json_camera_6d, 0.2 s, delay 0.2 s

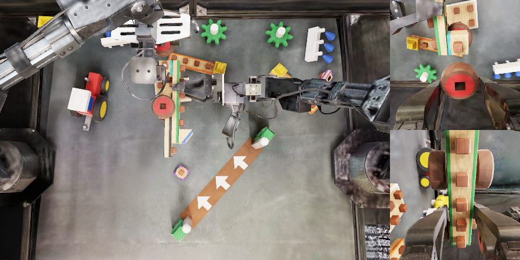R -39 -96 743, -100 0 8, -8 -10 -99, 31. L -71 -192 699, 9 7 99, -100 -1 9, 51. Camera 861, -1 -12 -99
{"right": {"position": [-0.039, -0.096, 0.743], "rotation": [-0.007, 0.995, -0.102, -0.078, -0.102, -0.992], "gripper": 0.031}, "left": {"position": [-0.071, -0.192, 0.699], "rotation": [-0.013, 0.997, -0.073, -0.996, -0.006, 0.087], "gripper": 0.051}}

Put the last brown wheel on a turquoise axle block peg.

{"right": {"position": [-0.040, -0.090, 0.752], "rotation": [-0.001, 0.991, -0.134, -0.090, -0.134, -0.987], "gripper": 0.000}, "left": {"position": [-0.072, -0.164, 0.699], "rotation": [-0.009, 0.996, -0.090, -0.997, -0.002, 0.081], "gripper": 0.010}}
